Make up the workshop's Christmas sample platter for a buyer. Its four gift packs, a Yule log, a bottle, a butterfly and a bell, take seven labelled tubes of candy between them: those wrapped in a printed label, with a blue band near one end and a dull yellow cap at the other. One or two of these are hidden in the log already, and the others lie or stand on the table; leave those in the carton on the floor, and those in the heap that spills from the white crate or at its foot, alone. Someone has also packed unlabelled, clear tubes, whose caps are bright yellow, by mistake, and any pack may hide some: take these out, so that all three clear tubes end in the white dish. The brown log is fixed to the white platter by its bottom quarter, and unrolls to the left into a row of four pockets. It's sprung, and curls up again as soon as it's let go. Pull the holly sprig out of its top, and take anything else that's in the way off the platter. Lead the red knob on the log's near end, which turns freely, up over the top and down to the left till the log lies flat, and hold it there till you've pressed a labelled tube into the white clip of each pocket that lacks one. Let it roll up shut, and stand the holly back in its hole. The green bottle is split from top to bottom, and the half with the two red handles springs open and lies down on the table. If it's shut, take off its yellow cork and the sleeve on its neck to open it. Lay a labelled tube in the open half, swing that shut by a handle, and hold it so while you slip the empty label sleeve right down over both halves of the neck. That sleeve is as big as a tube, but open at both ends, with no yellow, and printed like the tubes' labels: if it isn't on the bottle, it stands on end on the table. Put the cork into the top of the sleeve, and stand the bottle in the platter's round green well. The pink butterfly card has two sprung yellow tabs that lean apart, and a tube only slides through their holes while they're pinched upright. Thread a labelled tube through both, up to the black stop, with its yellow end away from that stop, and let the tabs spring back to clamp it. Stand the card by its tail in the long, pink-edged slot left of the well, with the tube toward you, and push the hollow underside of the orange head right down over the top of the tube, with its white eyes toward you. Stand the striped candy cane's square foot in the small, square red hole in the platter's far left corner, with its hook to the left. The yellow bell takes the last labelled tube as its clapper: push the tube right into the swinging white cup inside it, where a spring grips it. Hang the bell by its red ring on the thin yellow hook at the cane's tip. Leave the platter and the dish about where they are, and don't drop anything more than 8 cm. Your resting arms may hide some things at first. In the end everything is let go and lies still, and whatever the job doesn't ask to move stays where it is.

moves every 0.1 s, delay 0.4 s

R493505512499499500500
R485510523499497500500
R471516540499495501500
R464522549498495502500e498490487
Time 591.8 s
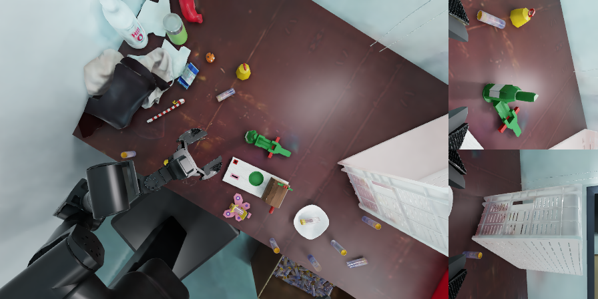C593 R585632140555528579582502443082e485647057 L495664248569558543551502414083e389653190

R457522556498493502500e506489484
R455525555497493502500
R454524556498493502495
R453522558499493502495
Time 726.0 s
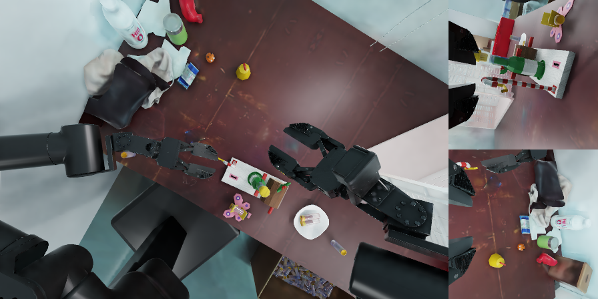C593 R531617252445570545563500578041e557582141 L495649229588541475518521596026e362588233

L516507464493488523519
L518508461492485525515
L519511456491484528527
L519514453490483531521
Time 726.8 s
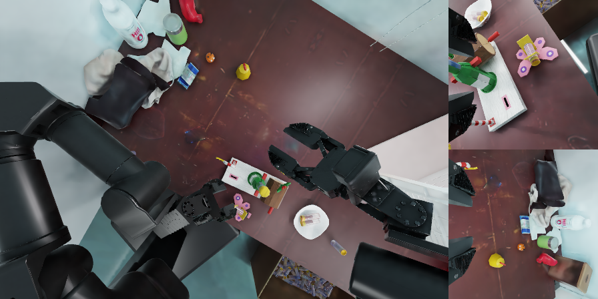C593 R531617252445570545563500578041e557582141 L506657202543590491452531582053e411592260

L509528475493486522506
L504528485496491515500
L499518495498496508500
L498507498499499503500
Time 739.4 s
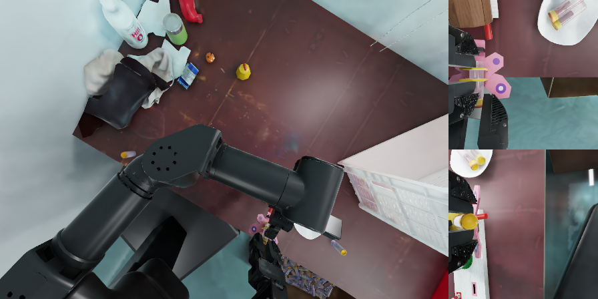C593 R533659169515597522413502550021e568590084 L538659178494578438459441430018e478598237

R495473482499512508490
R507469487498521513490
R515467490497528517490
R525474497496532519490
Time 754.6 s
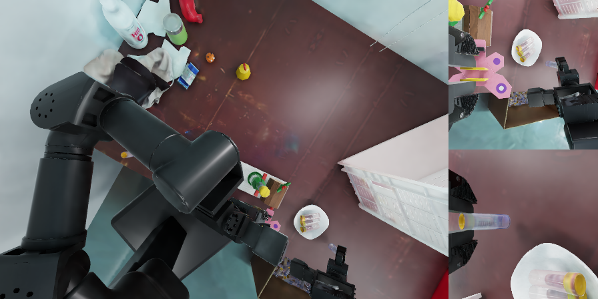C593 R609675145559581497506500600022e560598065 L526633189549573453455475414018e434597261

R430499529513514524490e501518512 L474549507504470521500
R431500530513513524490e500523512 L476551503504472523500
R430501530513514524490 L483541500503478519500
R432500530513514523490 L489531498502485515500
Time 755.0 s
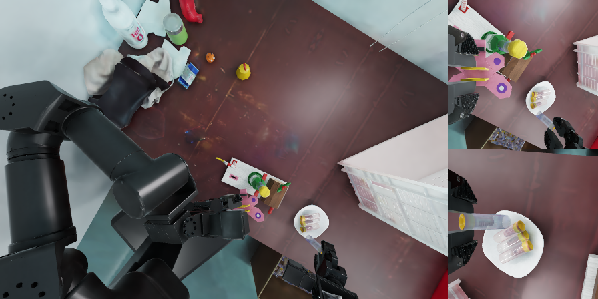C593 R581667157525597505532487594022e562598069 L512644200556582489516475404018e414600260

R432499532513514523490 L494518502504489511500
R433498533513514523490 L496511503504492509500e534465503
R437497535512513521490 L498505502503496505500
R441496536511512519490 L500502502
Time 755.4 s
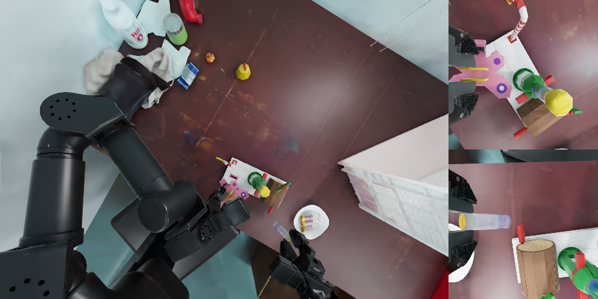C593 R552668168492598520555488582022e562607074 L504661202531594510555490417018e425607259

R457496531508508513490 Le504485501
R472498524504505509490 Le504480502
R489498514502503504490
R498499505
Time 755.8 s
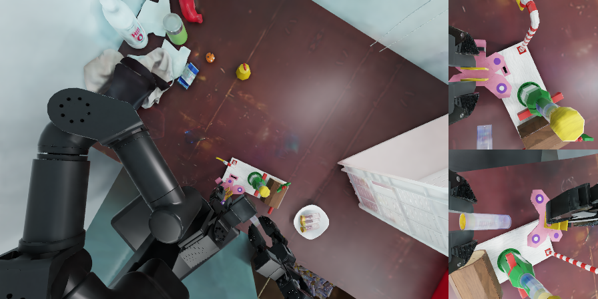C593 R528668179470588537571495570022e557622080 L502665203521597516564499423018e435598260

R503499502
R503499502
R502499502
R502499502
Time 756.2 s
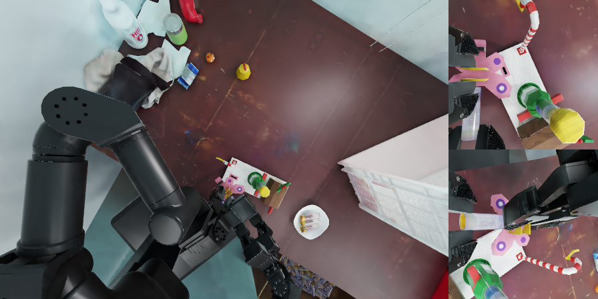C593 R514667188461580545577501564022e550634088 L502666203520597517564500423018e437593261

R502500501
hold
hold
hold
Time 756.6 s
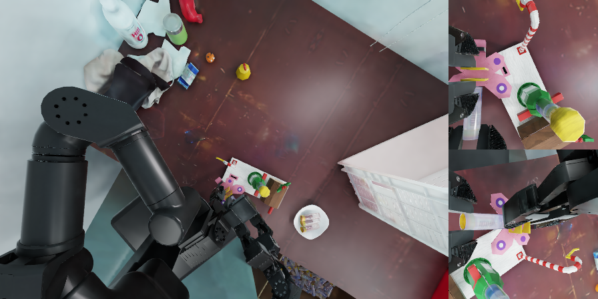C593 R515667188461580545577501564022e550635088 L502666203520596517564500423018e437593261

hold
R500501502500499499490
R500503503
R499502503
R497501503
R497501504
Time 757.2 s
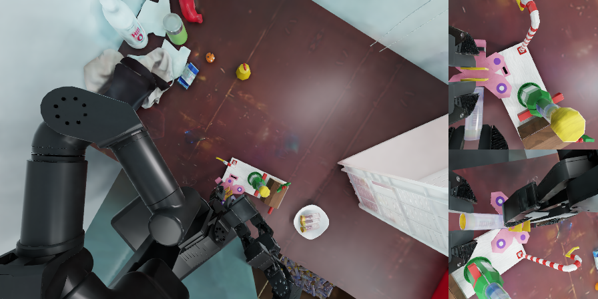C593 R515667189462580546577500564022e550635088 L502666203520597516564500423018e437593261

R497501503
R498500502
R498499502
R498498503
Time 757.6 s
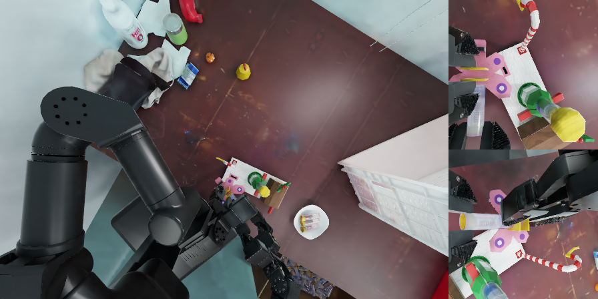C593 R515668190462580546577500564022e550635089 L502666203520597516564500423018e437593261

R498498503
R498500502502500500490
R497501503502500501490
R497502503504500503490
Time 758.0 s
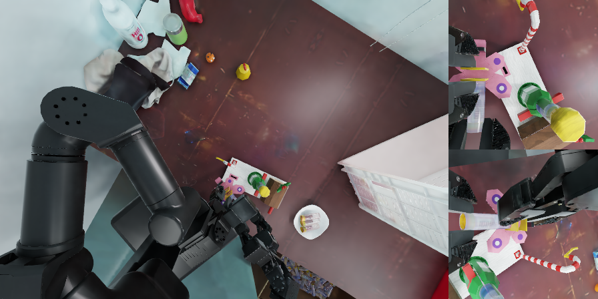C593 R514668191462580546577500564022e550635091 L502666203520597516564500423018e437593261

R497504503506499504490
R498504502505500504490e493503481
R498504502505500505490e493502483
R499504503506500505490
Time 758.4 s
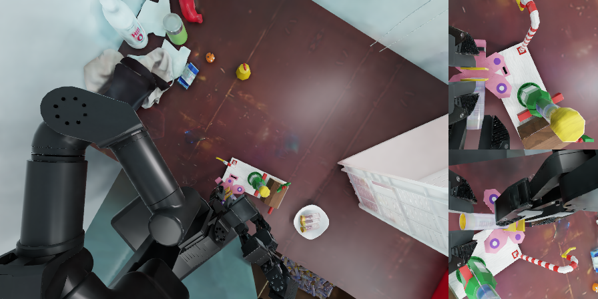C593 R513668192462580547577499564022e549636091 L502666203520597516564500423018e437593261

R498505502505500505490
R498504503504501504490
R497504503504501504490
R497503503503500503490
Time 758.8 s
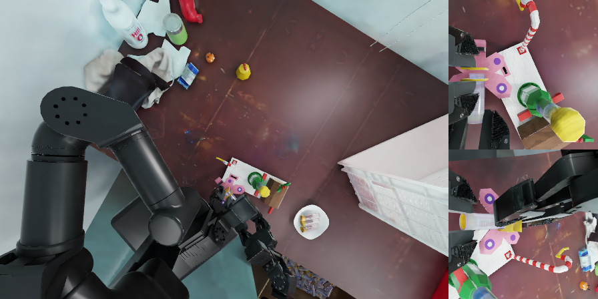C593 R512670193456572553576499565022e546638083 L502666203520597516564500423018e437593261

R497502503502500502490
R497501504502500502490
R496501505
R495501505
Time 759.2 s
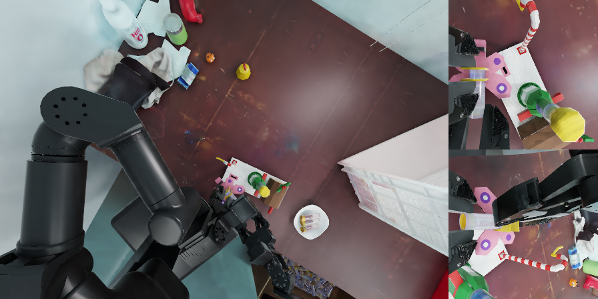C593 R511671194452566558577499564022e541640078 L502666203520597516564500423018e437593261

R495500505
R496500505
R497500504
R497500504
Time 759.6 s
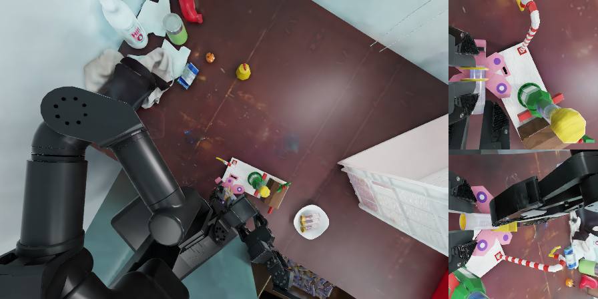C593 R510671196451564559577499564022e540641077 L502666203520597516564500423018e437593261

R497500505
R496500505
R497500503
R497501504
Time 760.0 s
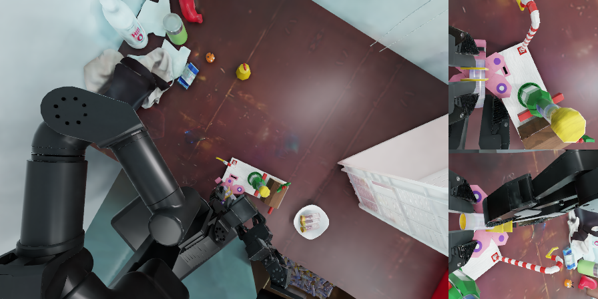C593 R508672197451564559577499564022e540642079 L502666203520597516564500423018e437593261

R496500505
R497500505
R499500502
hold
